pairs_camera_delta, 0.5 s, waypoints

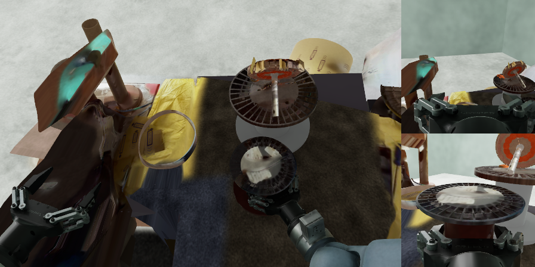R 150 100 916, -37 -56 74, 89 -43 13, 88. L -223 74 652, 38 -62 68, 92 23 -30, 104. Camera 925, -14 -54 -83

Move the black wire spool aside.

R: position x=+113 y=-6 z=-28 rotation rx=+1.5 ry=+4.1 rz=+7.1 grip=-41
